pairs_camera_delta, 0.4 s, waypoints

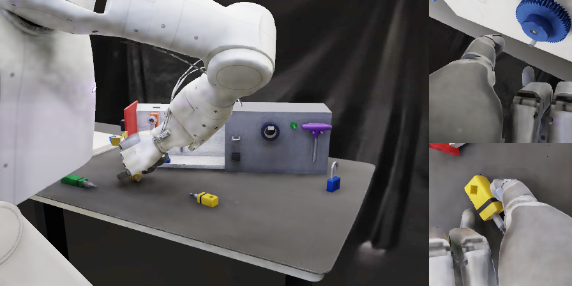R -206 72 1048, -29 31 91, 94 -10 33, 35, tips -45 -77 198, -42 -119 196, -23 -77 97, -3 -80 91, 15 -86 82. L -523 -86 1422, 63 74 23, 0 -30 96, 41, tips -46 74 199, -44 123 199, -20 77 100, 0 78 93, 19 82 85. Camera 397, 0 -96 -29

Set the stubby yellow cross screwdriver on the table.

R: position x=-1 y=+5 z=+5 rotation rx=+0.2 ry=+0.0 rz=-0.1 grip=-1 thumb thumb_x=+0 thumb_y=+0 thumb_z=+0 index index_x=+0 index_y=+0 index_z=+0 middle middle_x=+0 middle_y=+0 middle_z=+0 little little_x=+0 little_y=+0 little_z=+0 | L: position x=+0 y=+0 z=+0 rotation rx=+0.1 ry=+0.0 rz=+0.1 grip=+3 thumb thumb_x=+0 thumb_y=+0 thumb_z=+0 index index_x=+0 index_y=+0 index_z=+0
